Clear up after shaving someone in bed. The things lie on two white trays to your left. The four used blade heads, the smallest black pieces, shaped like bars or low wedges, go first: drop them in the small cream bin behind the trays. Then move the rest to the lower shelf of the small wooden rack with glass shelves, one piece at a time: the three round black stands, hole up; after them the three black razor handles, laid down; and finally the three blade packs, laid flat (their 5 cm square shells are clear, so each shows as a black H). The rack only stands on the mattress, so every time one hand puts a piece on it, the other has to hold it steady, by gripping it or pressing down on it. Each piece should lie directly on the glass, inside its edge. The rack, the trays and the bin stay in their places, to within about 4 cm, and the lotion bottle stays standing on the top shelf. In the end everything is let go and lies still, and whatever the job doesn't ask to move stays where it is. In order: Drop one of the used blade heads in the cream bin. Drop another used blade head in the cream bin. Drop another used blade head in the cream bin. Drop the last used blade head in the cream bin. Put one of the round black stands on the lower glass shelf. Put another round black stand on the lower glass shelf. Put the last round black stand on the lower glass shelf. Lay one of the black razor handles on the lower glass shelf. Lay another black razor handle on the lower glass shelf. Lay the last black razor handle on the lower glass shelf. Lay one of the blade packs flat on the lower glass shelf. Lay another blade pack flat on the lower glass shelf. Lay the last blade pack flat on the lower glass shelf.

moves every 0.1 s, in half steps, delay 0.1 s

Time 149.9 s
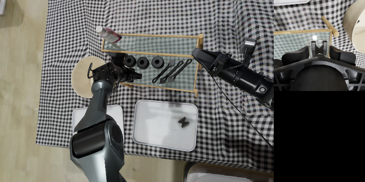C571 R496644297419501558499400500009 L427689293494597522402490518048

L509500511502500498514
L509494511502500500508
L507490511
L507490509
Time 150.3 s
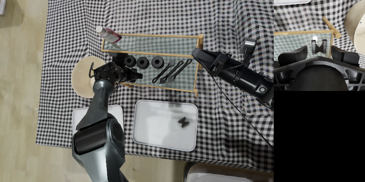C571 R496644297419501558499400500009 L428690293494598521402490517057

L505490509
L505490509
L505490509
L506478503500500498500
L510464499
L503462492
L498462482500502500500
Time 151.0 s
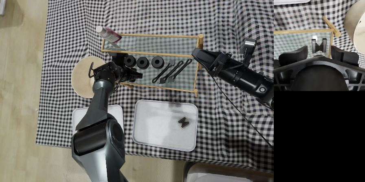C571 R496644297419501558499400500009 L428689294494597522402490517056

L495480442
L492496408498504502500
L511522396501512504500
L536542401503522508500
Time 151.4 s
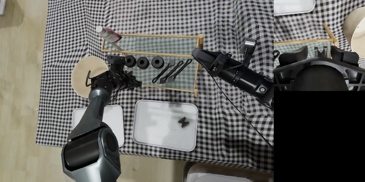C571 R496644297419501558499400500009 L428687283494598521402490519056

L576576416505538509500
L605602426507548511500
L615606441510552513517
L614606445509550511517
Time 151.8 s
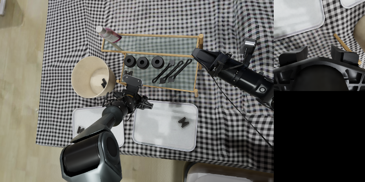C571 R496644297419501558499400500009 L439699268494596526409484538060

L583578459507538509508
L557554473505526505500
L529528488502512504500
L512512498
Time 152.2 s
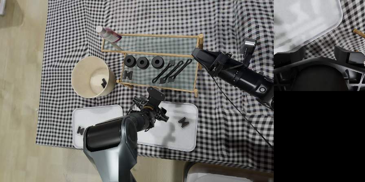C571 R496644297419501558499400500009 L452710262495595532419478554072

L506508497
L503510494
L503510494
L505510493
L505508493
L503510494
L505510493
L505510493
L503510494
L503510494
L505510493
L503510494
L503510494
L514514482496504499500
L522520469494508499500
L548534437486518500500
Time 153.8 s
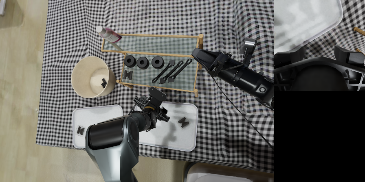C571 R496644297419501558499400500009 L452710262495594533420477555072

L571548410478524499500
L597558393471532498500
L611564389467536498500
L615566407468538500500
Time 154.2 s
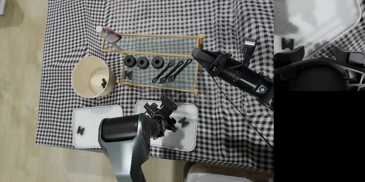C571 R496644297419501558499400500009 L466717249500597523430484570072

L611566421466536500500
L579566441472526502500
L551566455476516503500
L524566467484508502500
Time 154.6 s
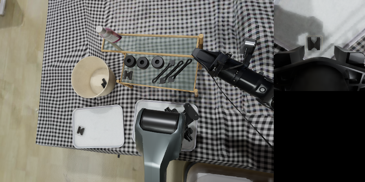C571 R496644297419501558499400500009 L480724243503599513443491582072

L509566473488502502500
L500554472490500501500
L499542474492500501500
L499528474492502501463
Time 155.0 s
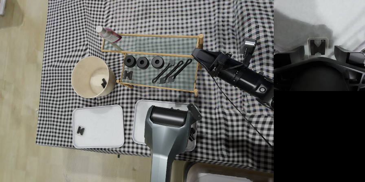C571 R496644297419501558499400500009 L482732242503599511444492582072

L499520476492502501463
L498502472490502501478
L498488470488500502488
L492462473488498502488
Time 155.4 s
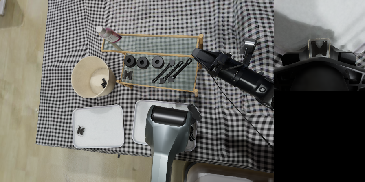C571 R496644297419501558499400500009 L482732242504599512444492582048

L486442472488496502488
L468436484492484501490
L449436496494474501490
L423430516500460498490
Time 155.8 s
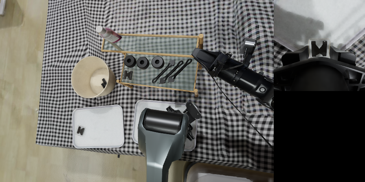C571 R496644297419501558499400500009 L480722245503599514441491580048

L407422530504450498490
L397416543507444495490
L396412552507442495490
L396410554509442495490
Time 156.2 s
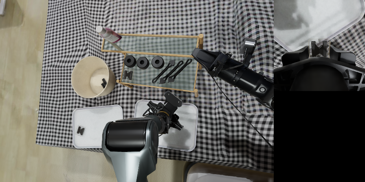C571 R496644297419501558499400500009 L465707255500597523421486560048

L396408558511444493490
L404414557511446493490
L412422552511450493490
L438444536507466495490
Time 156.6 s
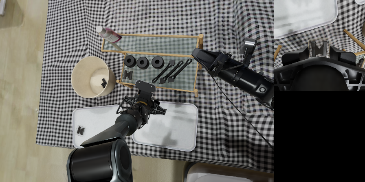C571 R496644297419501558499400500009 L448691266494595531406484531048

L459464523503476496490
L483486508499486496490
L494496501498494498490
hold
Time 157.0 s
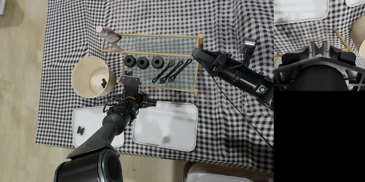C571 R496644297419501558499400500009 L441685269492594533402486517048

hold
hold
hold
hold
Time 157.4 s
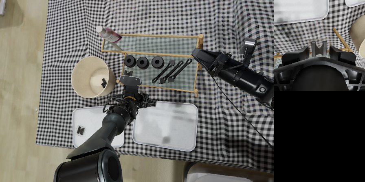C571 R496644297419501558499400500009 L441685269492594533403485517048

hold
hold
hold
hold
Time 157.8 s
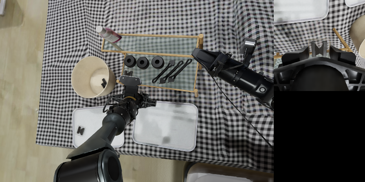C571 R496644297419501558499400500009 L441685269491594533403485517048

L505504507494500497490
L508508515491500495490
L513510539485500494490
L519514554481500490490
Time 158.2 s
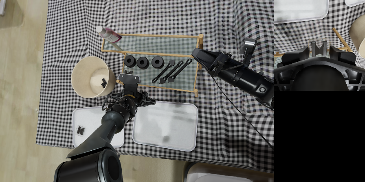C571 R496644297419501558499400500009 L441685271492595531402486517048

L523512570474498489490
L526510577470498488490
L525510567470496488490
L525508553472498489490
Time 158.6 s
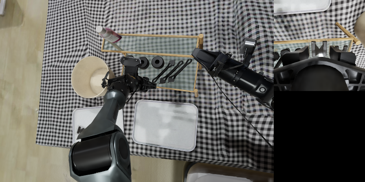C571 R496644297419501558499400500009 L442687285496598521402492517048

L522510527479498493490
L518510512485500494490
L515508504492500497490
L510504503
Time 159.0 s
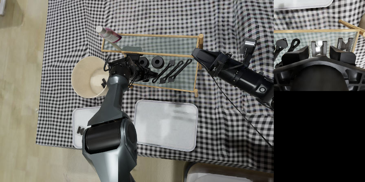C571 R496644297419501558499400500009 L444689291498599512402496517048

L510500503498500498514
L510496501498500498508
L510494499
L510494499
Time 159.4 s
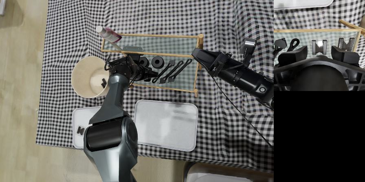C571 R496644297419501558499400500009 L444690291498599512402496517057

L510494499
L510494499
L510494499
L505488493
L500480488
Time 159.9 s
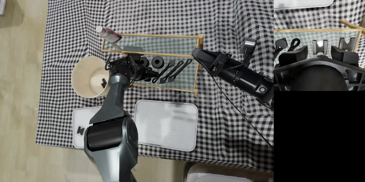C571 R496644297419501558499400500009 L444690291498599512402496517056

L493482463
L490488435
L475502402500496500500
L459512384502488502500
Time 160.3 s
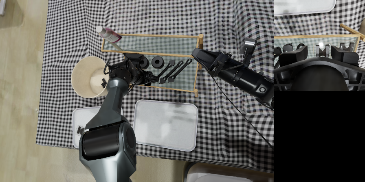C571 R496644297419501558499400500009 L444687282499599510402497517056

L433530386510470503500
L414546396519454504500
L393566405527436505520
L381578406529426506520
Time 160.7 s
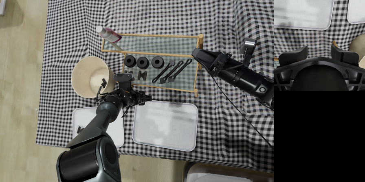C571 R496644297419501558499400500009 L432693264495598518400496493066

L373582407533422508510
L373586405534420510500
L373582405536420512500
L371576408538420513500
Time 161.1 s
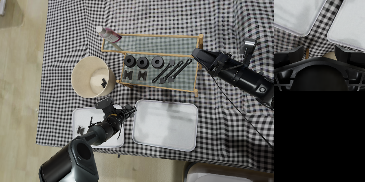C571 R496644297419501558499400500009 L414704251481594528411496454075

L378566417536426514500
L386556428536432514500
L415540452528452513500
L436526472522468511500
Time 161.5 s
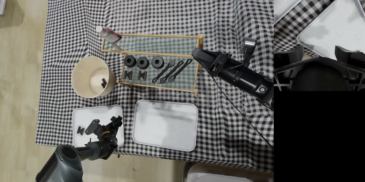C571 R496644297419501558499400500009 L396715237463587531439502421075

L468514488511486509500
L487508496505496505500
L494504501
L494502501503502506500
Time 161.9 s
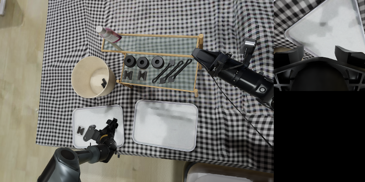C571 R496644297419501558499400500009 L391717234458585532447505415075

L494502501503502506500
L494502501
L494502503
L494502503
L496502501
L496502501
L496502501
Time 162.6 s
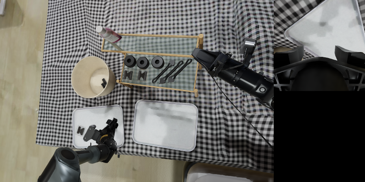C571 R496644297419501558499400500009 L391717234457585532447505415075

L496502501
L496502501
L496502501
hold
